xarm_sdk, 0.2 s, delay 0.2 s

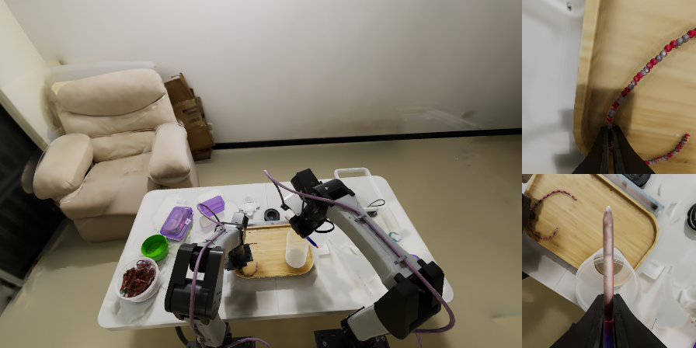R 274 -74 241, 21 15 -97, 57 -82 -1, 7. L 256 143 43, 1 0 -100, 23 -97 0, 3. Camera -109 57 893, 70 -2 -71, -6 -100 -3
right.set_servo_cartesian([274.2, -73.7, 241.2, -179.7, -15.2, 34.9])
right.set_gripper_position(67)
left.set_servo_cartesian([256.3, 142.7, 42.9, 180.0, -0.5, 13.2])
left.set_gripper_position(31)

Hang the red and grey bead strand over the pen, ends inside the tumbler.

right.set_servo_cartesian([272.5, -75.5, 222.2, -179.2, -14.3, 34.8])
right.set_gripper_position(16)
left.set_gripper_position(0)
